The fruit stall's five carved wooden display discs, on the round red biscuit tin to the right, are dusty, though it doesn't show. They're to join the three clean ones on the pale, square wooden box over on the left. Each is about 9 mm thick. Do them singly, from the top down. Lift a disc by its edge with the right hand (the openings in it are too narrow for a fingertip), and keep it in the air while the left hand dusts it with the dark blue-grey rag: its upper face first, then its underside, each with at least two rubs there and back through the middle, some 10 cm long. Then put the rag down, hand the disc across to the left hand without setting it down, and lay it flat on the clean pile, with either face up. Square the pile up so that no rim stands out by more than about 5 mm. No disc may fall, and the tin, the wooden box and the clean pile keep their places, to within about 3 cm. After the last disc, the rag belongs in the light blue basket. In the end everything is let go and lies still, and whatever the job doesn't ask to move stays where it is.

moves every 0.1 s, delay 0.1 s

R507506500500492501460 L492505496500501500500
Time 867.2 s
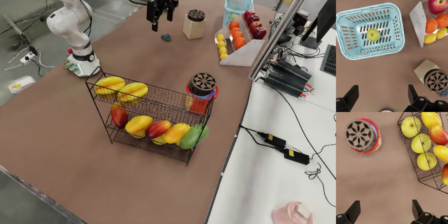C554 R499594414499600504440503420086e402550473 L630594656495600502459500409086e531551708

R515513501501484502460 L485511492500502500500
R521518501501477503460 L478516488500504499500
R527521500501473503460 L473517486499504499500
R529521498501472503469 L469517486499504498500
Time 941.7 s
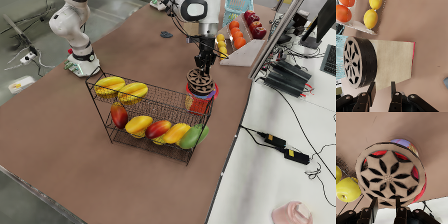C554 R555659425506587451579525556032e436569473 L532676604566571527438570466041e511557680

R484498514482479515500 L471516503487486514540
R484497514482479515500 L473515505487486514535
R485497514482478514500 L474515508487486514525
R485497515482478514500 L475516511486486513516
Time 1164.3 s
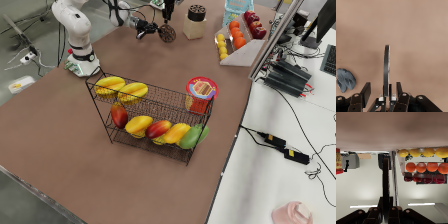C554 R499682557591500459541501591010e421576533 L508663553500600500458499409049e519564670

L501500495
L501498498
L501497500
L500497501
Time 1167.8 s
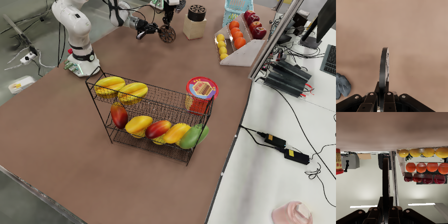C554 R499683557591500459541501591010e421576533 L509673552500600500458500409010e520568666

R500500501500500500522
R500500501500500500522
R500500501500500500513
hold
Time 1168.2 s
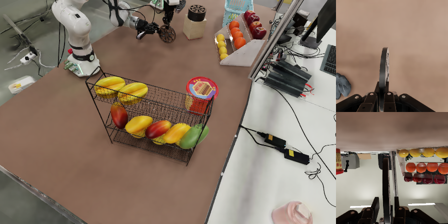C554 R499682557591500459541501591033e421576533 L509673552500600500458500409010e520568666

hold
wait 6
R487500505 L506494497
R474500511 L513488494
R470497497 L519480503
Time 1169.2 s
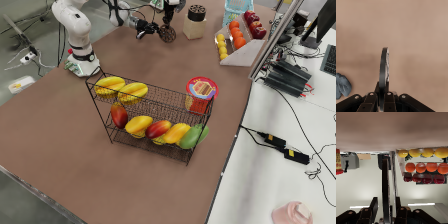C554 R497683558591501459541501591033e420576533 L510672553501600499459500409010e520567667

R470493479 L523473513
R477489461 L523468524
R482484450 L520466534502502502490
R489480444 L515466541503502502490
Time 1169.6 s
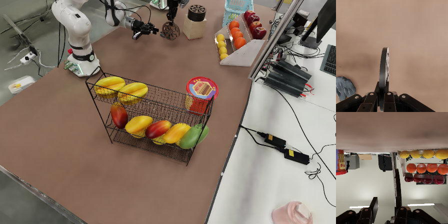C554 R490683553591500459541501591033e419574532 L517665555502600498460499408010e520563672

R494477442 L510467545503502502490
R501478443504502503500 L505470545506504498490
R506481445507504507500 L502473544509507494490
R512482447509504510500 L500476540513509490490
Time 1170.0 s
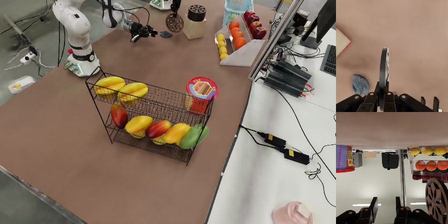C554 R490680538590502456544501590033e416567525 L521655566504600501460503409010e517557681

R515481449510505512500 L501478535516512486490
R517481450510504513540 L503480530517513483490
R518481452509504513540 L503479525518513482490
R518481453508503513540 L503478522518512481490
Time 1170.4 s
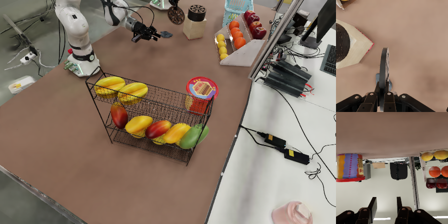C554 R496677524585516450551496586045e411558513 L522650578521597515452524415010e513555684

R517482454508503513540 L504477520518512481490
R516484455508503513532 L504477518519511481490
R515484456508503513523 L504478517519511482490
R515485456508503513514 L504480516519511482490
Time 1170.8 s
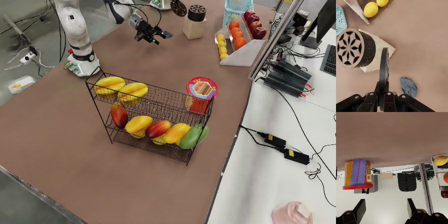C554 R503673511579530446557495582081e404552501 L524643587543586527451547427010e510555683

R515485457509503513506 L504481515519511483490
R515486458509503513500 L505481516520512483490
R515486459509503513500 L506481516520512483490
R516486460509503512500 L509484517521512482490
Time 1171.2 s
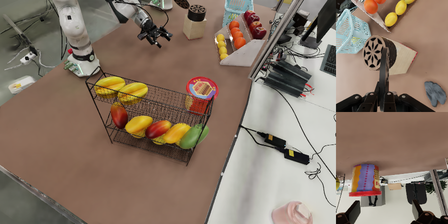C554 R509670497571543445563496578086e398549493 L525637594562570534456568441010e507556681

R517487461509504513500 L512487518521511482490
R517488461510504513500 L517496518521511481490
R518489463510504513500 L521502518521512481490
R518488463511504513500 L523509515521512481490
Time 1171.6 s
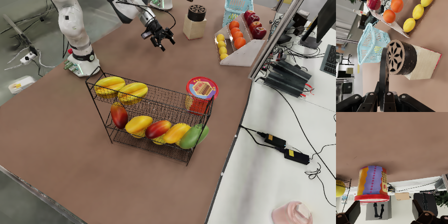C554 R515667484562555445568497573086e395548488 L530634599578550537466584458010e505557679

R519489464511505513500 L524513512522512481490
R520488464511504512500 L524515509522511481490
R521489466511504512500 L523516506521511481490
R516493478508502509500 L516511502517508486490
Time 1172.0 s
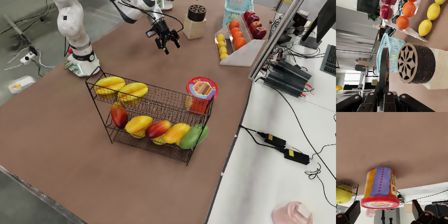C554 R520664471551567446574499568086e396548486 L538639604590528535480595477010e505559675

R516496481507501508500 L513509501515507487490
R515499485507501507500 L512506500514506488490
R515499485507501507500 L511505500514506488490
R514499487506500506500 L508504499512504490490
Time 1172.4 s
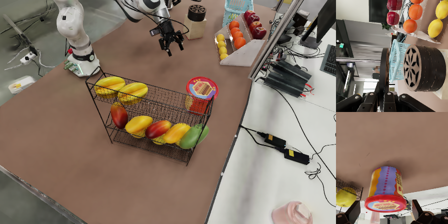C554 R523662464543573448576501565086e397548484 L542642605594513530490599488010e505562672

R511499493505499504500 L508505499511503492490
R508500499504498502500 L507505499509502494490
R506501503503498501500 L507504499507501496490
R504501505503497501500 L507503499507501496490
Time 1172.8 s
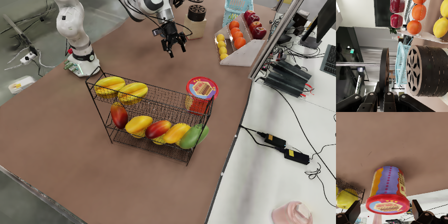C554 R525661461541576449577502564086e399549484 L545645606596506528496600494010e505563670

R504501505503498500500 L506503498506501496490
R504500505503498500500 L506504498506501497490
R503500503 L506505498506501497490
R502500501 L504504497505501497490
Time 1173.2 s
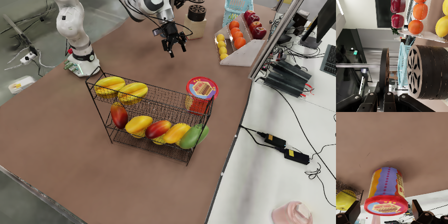C554 R526662462541577451576501565086e399549484 L547646607596503527498600497010e505564669

L503503497505501498490
L501502496504500499490
L500501496504500499490
L499501495503500499490
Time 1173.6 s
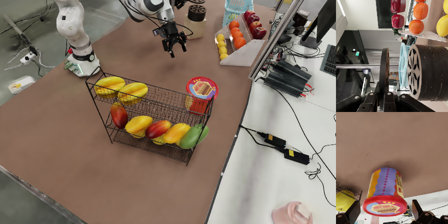C554 R526662462541577451576500565086e399549484 L548647607596501527499600498010e506564668

L499501495503500499490
L499501496503500499490
L499500497
L499499497
L498499497
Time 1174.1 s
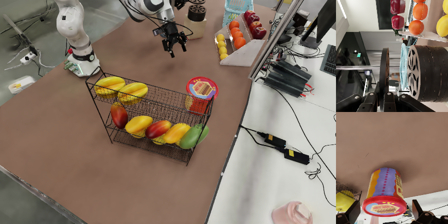C554 R526662462542577452576500565086e400549484 L549647606597500526500600500010e506565668

L498499497
L498499498
L498499499
hold
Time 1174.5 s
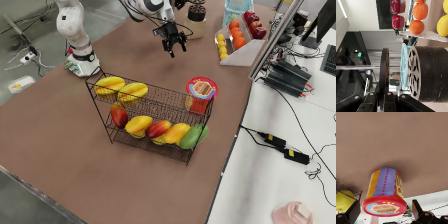C554 R526662462541577452576500565086e400549484 L548647606596500527500600501010e506566667

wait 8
L501508501
L501516501
L501523501
L501527500
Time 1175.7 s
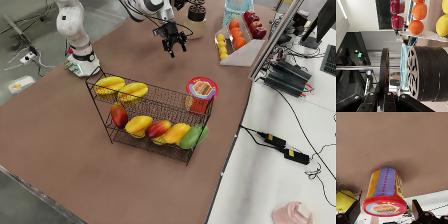C554 R526662462541577452576500565086e400549484 L548649606596500526500600502010e506567666

L501522499
L501520498
L502517497
L502516497
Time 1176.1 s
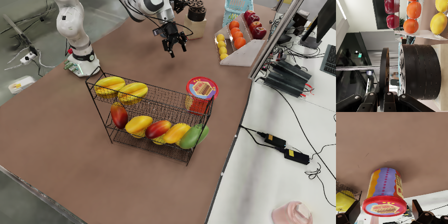C554 R526662462541577452576500565086e400549484 L548655606596499526500600503010e506569663

L502515497
L503514497
L503512497
L503512497
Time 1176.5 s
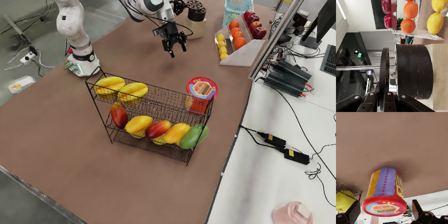C554 R526662462541577452576500565086e400549484 L547658606596499527500600503010e506571661

L503512497
L503511497
L503509496
L504506496
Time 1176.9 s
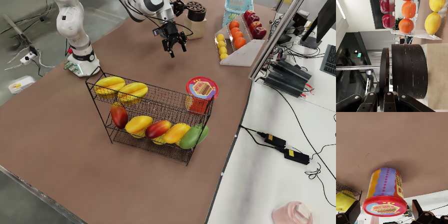C554 R526662462541577451576500565086e400549484 L547660607596499527500600503010e507572660

L504504496
L504503496
L503503497
L503503497
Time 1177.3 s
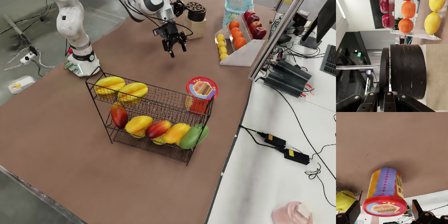C554 R526662462541577451576500565086e400549484 L548660606596499527500600502010e507573659

L502504497
L500503497
L500502498
hold
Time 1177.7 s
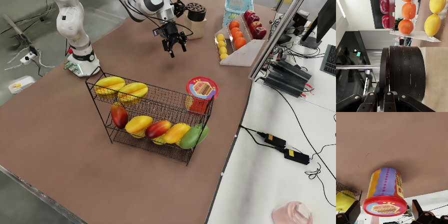C554 R526662462541577451576500565086e400549484 L548661606596500527500600500010e506573659

hold
hold
L500500500500500500522
L500500500500500500522
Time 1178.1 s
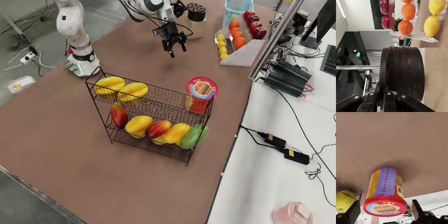C554 R526662462541577451576500565086e400549484 L548661605596500527500600500010e506573659

L500500500500500500522
L500500501500499500513
hold
hold
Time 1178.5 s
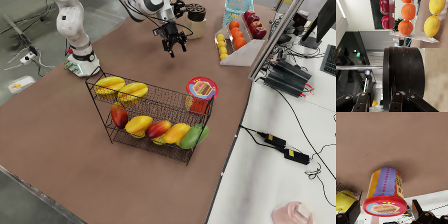C554 R526662462541577451576500565086e400549484 L548661605596500526500600500032e506573659

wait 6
L489500498500500503500
L478500495499500506500
L471501494497500514500
L468501492495500521500
L475500494494500525500
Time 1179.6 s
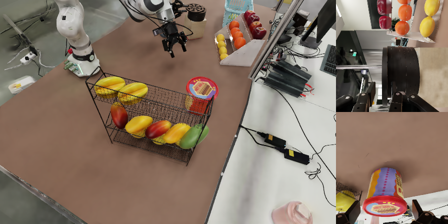C554 R526662462541577451576500565086e400549484 L542663604596509527492600497032e506572661

L485496497494500528500
L495493500496500521467
L502493504498501513467
L503496508500502507470
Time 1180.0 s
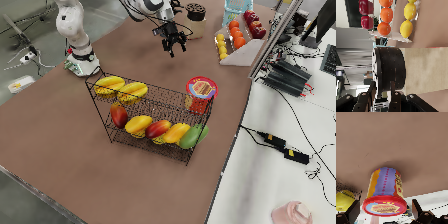C554 R526662462541577451576500565086e400549484 L538662600591530527472595490019e506567666

L501502509501503504480
L499503509502503503491
L500501508501502503500
L501498507
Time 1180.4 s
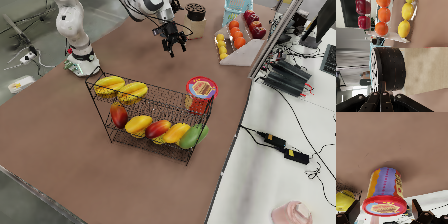C554 R526662462541577451576500565086e400549484 L537663602591532526470595491000e507565668

L502496505
L502496503
L501498501
hold
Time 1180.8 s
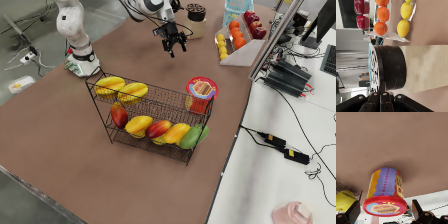C554 R526662462541577451576500565086e400549484 L538662603591533526468594491000e508563670

L499502499
L503504500498500507500
L508506502496500515500
L515503504495500520500
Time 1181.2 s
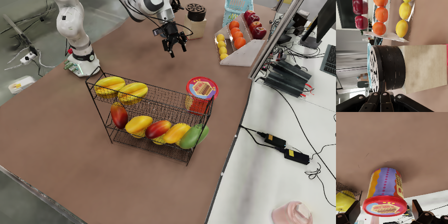C554 R526662462541577451576500565086e400549484 L538664603589539525462592490000e508561673

L520497507494500520500
L517493507495500515500
L514493508497500508500
L509496507499501503500
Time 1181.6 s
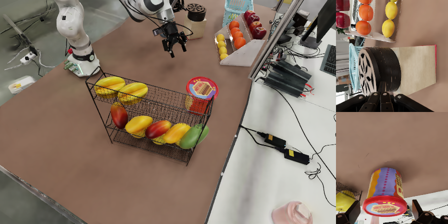C554 R526662462541577451576500565086e400549484 L544663604580555523447583485000e510556681

L506500506
L507502504
L509502503
L509500502
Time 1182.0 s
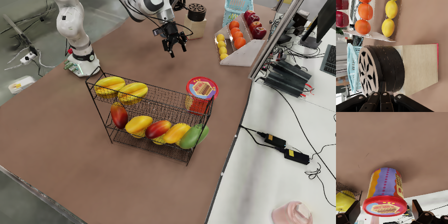C554 R526662462541577451576500565086e400549484 L545663605580556522446583486000e510554685

L509499501
L508498500
L507498499
L505498498
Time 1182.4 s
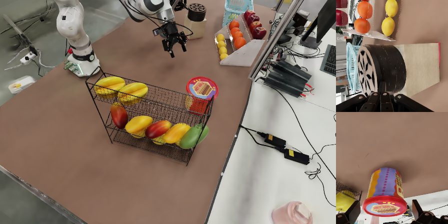C554 R526662462541577451576500565086e400549484 L547664606579557523445582485000e510554685

L505498498
L504498498
L504499498
L504499498
L503499498
L502499498
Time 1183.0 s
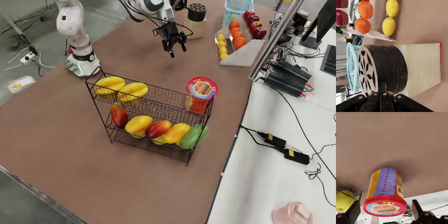C554 R526662462541577451576500565086e400549484 L548663606579556523445583485000e510554686

hold
hold
hold
hold
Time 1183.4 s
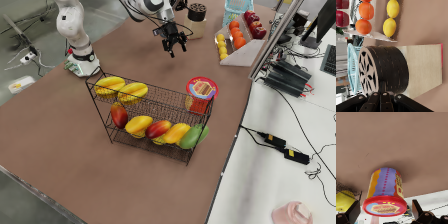C554 R526662462541577451576500565086e400549484 L548663606580556522446583486000e510554686

L486501497498498502500
L473501494497496503500
L461504493493491508540
L454508493490486512540
L453513495487482515540
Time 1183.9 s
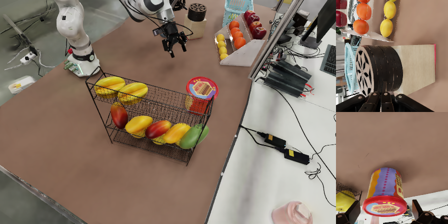C554 R526662462541577451576500565086e400549484 L541664605576561522442579480012e510554686

L455518497486480516540
L457523500486480517540
L459526503486480517540
L461528505486479517540
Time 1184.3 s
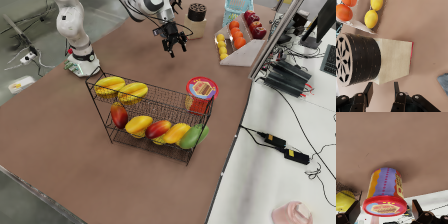C554 R526662462541577451576500565086e400549484 L529670604562575524435566461051e509554686

L463529508486479517535
L465530510487479517525
L465530511487479517516
L466530512487479516506
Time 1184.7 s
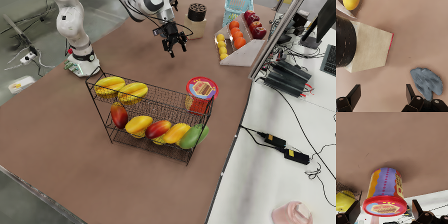C554 R526662462541577451576500565086e400549484 L519679604544587522434548442086e510553687

L467531511487479516500
L469533511487479516500
L471534510487479516500
L473535509487479516500
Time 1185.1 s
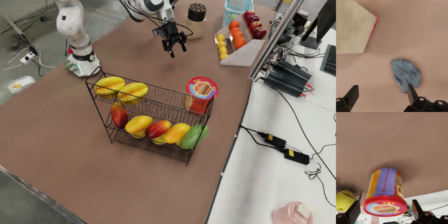C554 R526662462541577451576500565086e400549484 L510689605525595515438528427086e510552689

L475536508487479516500
L478534507488479515500
L480531506490481514500
L483528504492483512500
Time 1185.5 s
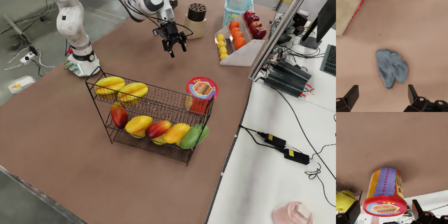C554 R526662462541577451576500565086e400549484 L504699606509599504448509415086e512553689

L487519502495487509500
L488517501498490506500
L489516500500492505500
L488515499500493504500
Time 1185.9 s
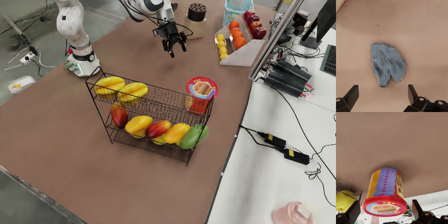C554 R526662462541577451576500565086e400549484 L502703607503600500454501411086e513553687

L489516499501494503500
L489516499501495503500
L490515499501495502500
L490515499501495502500
